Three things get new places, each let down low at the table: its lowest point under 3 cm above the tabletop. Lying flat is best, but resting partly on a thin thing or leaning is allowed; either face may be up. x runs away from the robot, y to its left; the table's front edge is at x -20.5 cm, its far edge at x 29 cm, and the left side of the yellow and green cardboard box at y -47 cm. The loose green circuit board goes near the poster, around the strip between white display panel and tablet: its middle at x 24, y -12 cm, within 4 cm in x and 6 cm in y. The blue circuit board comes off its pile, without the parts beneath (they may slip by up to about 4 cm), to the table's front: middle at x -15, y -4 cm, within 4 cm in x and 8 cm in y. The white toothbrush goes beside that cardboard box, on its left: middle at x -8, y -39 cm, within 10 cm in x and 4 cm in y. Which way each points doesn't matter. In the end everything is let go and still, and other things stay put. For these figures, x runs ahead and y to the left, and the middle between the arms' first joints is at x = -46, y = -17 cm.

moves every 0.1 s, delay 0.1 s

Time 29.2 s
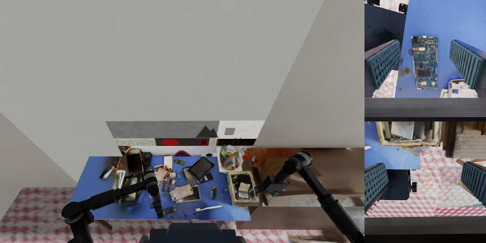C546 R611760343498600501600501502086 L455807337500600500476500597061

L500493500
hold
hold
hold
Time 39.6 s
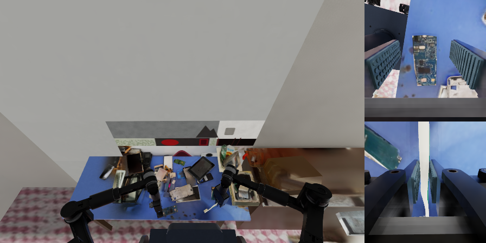C546 R553815350501600500550499413011 L455805337500600500476500597061

R511500506500490500500
R511500505500491500500
R509501504500491500500
R508502504500492500500
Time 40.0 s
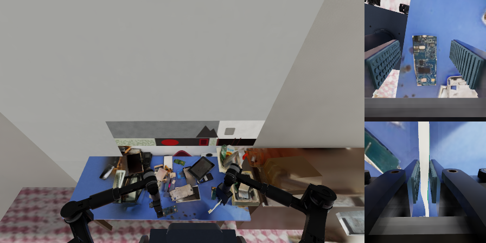C546 R558815352500600500563499422011 L455805337500600500476500597061

R506502503500493500500
R504502502500494500500
R504506502
R505509502
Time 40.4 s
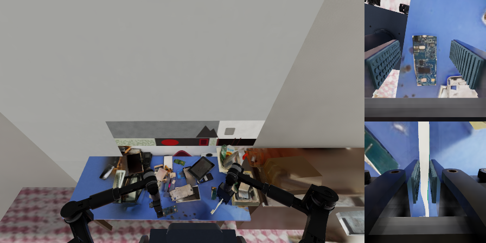C546 R560815353500600500571500429011 L455805337500600500476500597061

R503510501
R501509500
R500505500500500500519
R500501500500500500519
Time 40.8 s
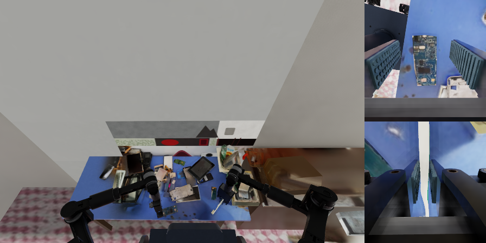C546 R561819354500600500571500429013 L455805337500600500476500597061

R500500500500500500514
hold
hold
hold
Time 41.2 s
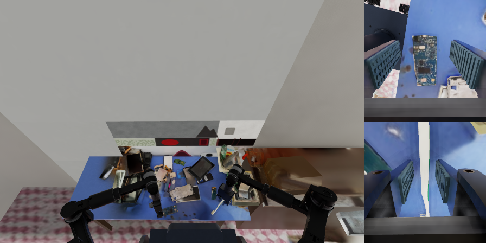C546 R561819354500600500570500429028 L455805337500600500476500597061

hold
R500495500
R500489500
R500487500
R501487500
R501487501
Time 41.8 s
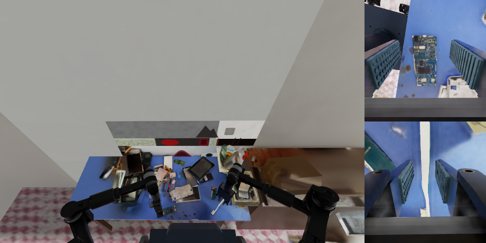C546 R560815354500600500571500429028 L455805337500600500476500597061

R500487501
R500487500
R500487500
R500488501
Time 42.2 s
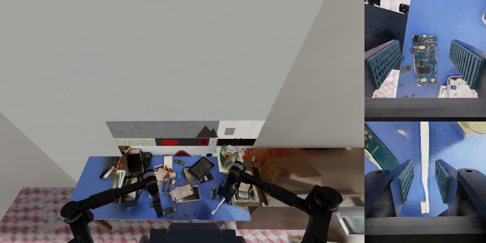C546 R561810354500600500571500429028 L455805337500600500476500597061

R500487501
R500492500
hold
hold
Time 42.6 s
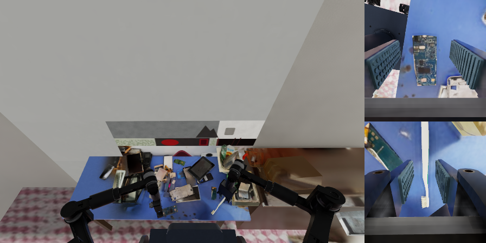C546 R561806354500600500571500429028 L455805337500600500476500597061

hold
hold
hold
hold
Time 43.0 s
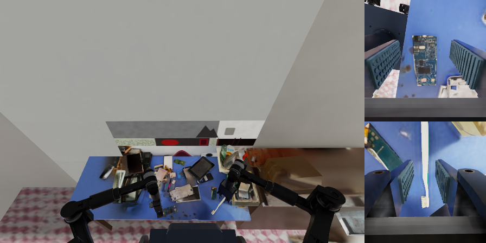C546 R561806354500600500571500429028 L455805337500600500476500597061

hold
hold
hold
hold
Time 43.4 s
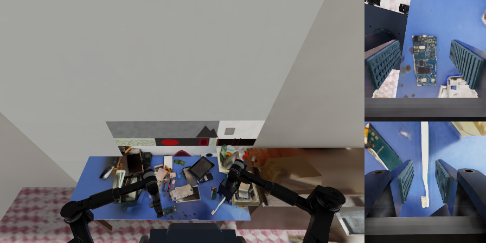C546 R561806354500600500571500429028 L455805337500600500476500597061

hold
hold
hold
hold
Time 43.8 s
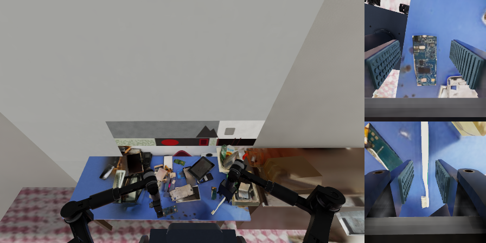C546 R561806354500600500571500429028 L455805337500600500476500597061

done
